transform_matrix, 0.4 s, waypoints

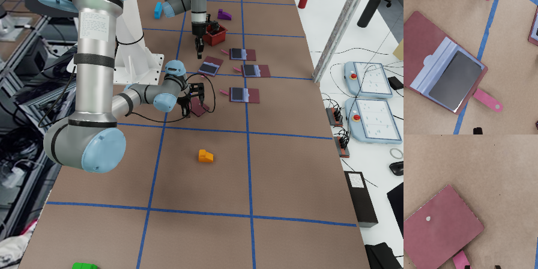R 305 -334 35, 12 13 -99, 12 -99 -11, 31. L 342 11 100, 4 -39 -92, 25 -89 38, 0. Camera 407 -1153 1001, -2 59 -81, 100 6 1
right matrix: 0.986 0.120 0.116 0.305 0.105 -0.987 0.125 -0.334 0.130 -0.111 -0.985 0.035; gripper: 0.031
left matrix: 0.967 0.249 0.044 0.342 0.247 -0.889 -0.385 0.011 -0.057 0.384 -0.922 0.100; gripper: 0.000

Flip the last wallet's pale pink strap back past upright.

right matrix: 0.988 0.104 0.117 0.304 0.089 -0.988 0.126 -0.336 0.129 -0.114 -0.985 0.033
left matrix: 0.963 0.264 0.050 0.343 0.263 -0.889 -0.375 0.020 -0.054 0.374 -0.926 0.102
